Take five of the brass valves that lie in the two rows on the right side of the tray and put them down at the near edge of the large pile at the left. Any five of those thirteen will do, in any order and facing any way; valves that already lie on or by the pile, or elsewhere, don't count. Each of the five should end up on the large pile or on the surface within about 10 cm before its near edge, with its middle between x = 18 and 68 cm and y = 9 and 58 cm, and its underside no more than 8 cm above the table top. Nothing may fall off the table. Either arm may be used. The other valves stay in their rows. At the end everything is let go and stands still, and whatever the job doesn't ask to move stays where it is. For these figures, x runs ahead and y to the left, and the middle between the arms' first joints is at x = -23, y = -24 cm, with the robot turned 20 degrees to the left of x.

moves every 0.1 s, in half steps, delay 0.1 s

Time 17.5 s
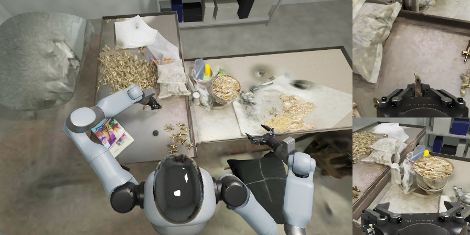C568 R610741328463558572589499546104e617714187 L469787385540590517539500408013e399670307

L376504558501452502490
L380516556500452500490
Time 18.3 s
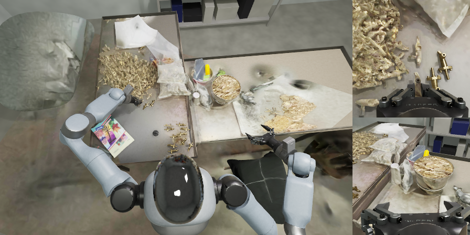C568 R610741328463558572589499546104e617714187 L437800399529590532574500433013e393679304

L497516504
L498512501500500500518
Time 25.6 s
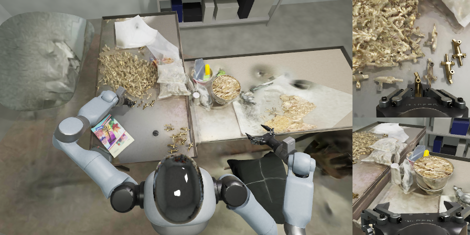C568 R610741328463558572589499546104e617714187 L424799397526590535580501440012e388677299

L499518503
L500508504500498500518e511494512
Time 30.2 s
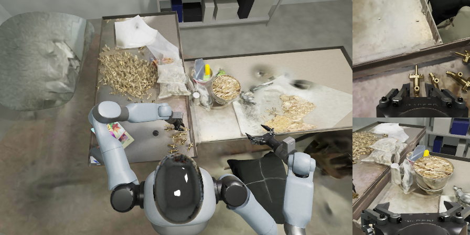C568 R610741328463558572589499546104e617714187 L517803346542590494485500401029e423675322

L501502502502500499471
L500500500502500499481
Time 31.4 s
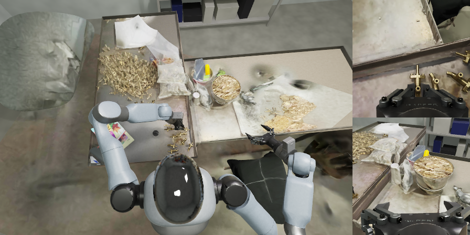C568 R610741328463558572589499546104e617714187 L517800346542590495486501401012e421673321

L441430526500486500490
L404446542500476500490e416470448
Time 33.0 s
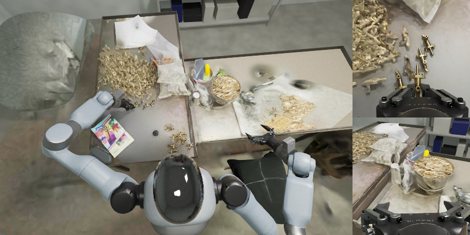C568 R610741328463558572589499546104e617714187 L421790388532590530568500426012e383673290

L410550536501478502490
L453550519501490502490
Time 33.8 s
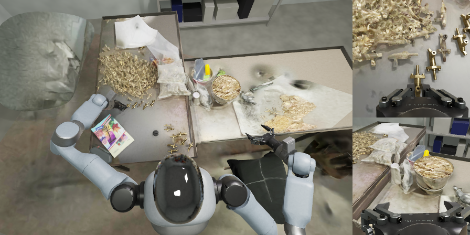C568 R610741328463558572589499546104e617714187 L409802392528590532575501434019e384681294

L501500502500500500505
hold
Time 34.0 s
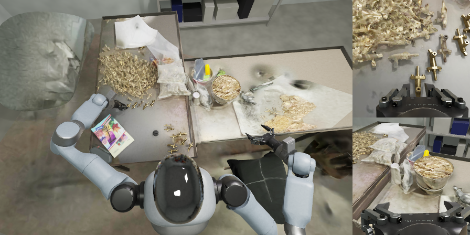C568 R610741328463558572589499546104e617714187 L409802392528590532575501434029e384681295

hold
L501484502
L501468502
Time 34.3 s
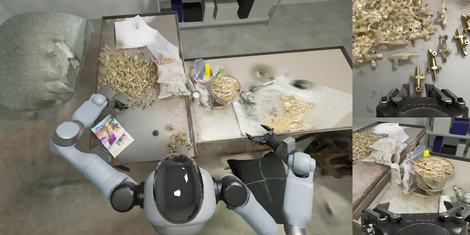C568 R610741328463558572589499546104e617714187 L409802392528590532575500434029e384680294

L498436497502500499506
L492414490500500500506
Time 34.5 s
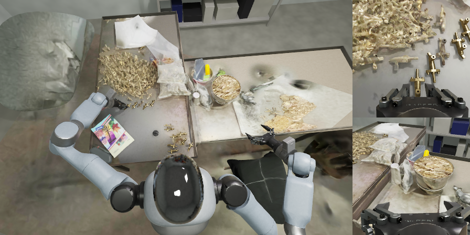C568 R610741328463558572589499546104e617714187 L409796392528590533575500434030e383677292

L483406482500500500521
L479408475502502499518
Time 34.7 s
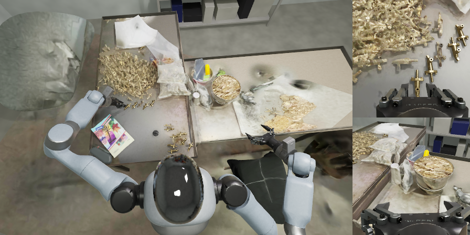C568 R610741328463558572589499546104e617714187 L408789391528590532575501434036e381674289

L476436474500500500521
L485458481500500500512
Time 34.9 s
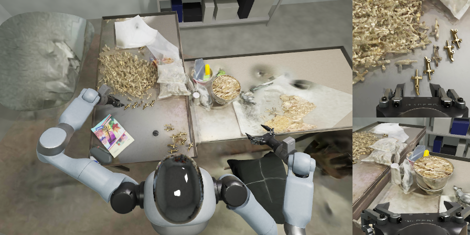C568 R610741328463558572589499546104e617714187 L406780389528590533575501434050e379671284

L495482487500500500507
L494496494e503488496
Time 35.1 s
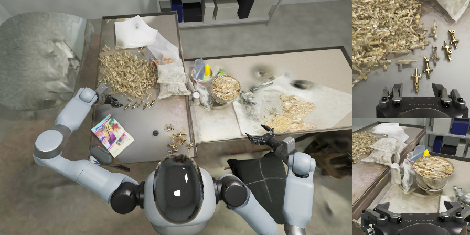C568 R610741328463558572589499546104e617714187 L405776388529590533575501433059e378669281

L498502497e505490504
hold
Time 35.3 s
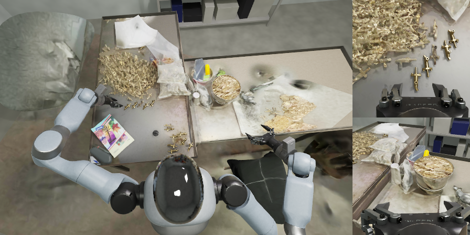C568 R610741328463558572589499546104e617714187 L404777387528590532575500434059e378668281

hold
hold
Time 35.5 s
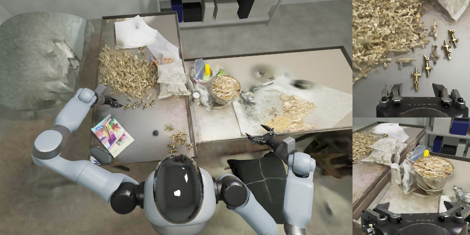C568 R610741328463558572589499546104e617714187 L404777387528590533575500434059e379668281

hold
hold
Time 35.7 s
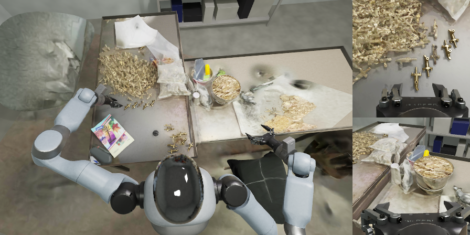C568 R610741328463558572589499546104e617714187 L404777387528590533575500434059e379668281

hold
hold
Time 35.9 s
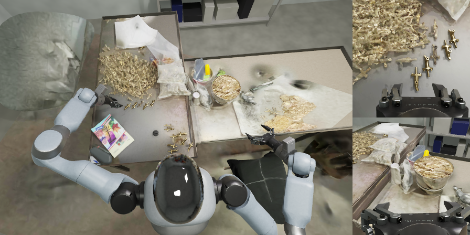C568 R610741328463558572589499546104e617714187 L404777387528590533575501434059e379668281

hold
hold
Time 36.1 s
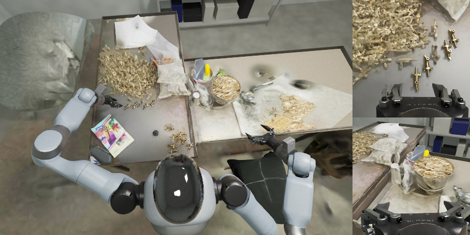C568 R610741328463558572589499546104e617714187 L404777387528590533575501434059e379668281

hold
hold
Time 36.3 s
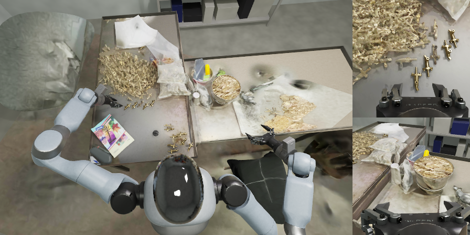C568 R610741328463558572589499546104e617714187 L404777387528590533575501434059e379668281

hold
hold
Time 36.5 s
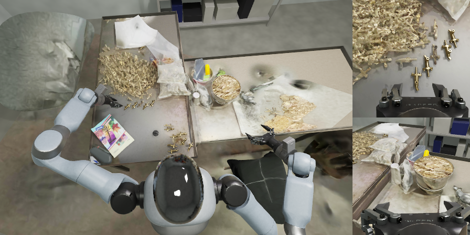C568 R610741328463558572589499546104e617714187 L404777387528590533575501434059e379668281

hold
hold
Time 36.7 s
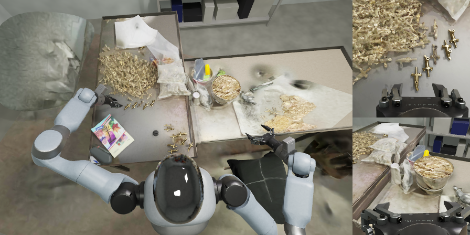C568 R610741328463558572589499546104e617714187 L404777387528590533575501434059e379668281

done
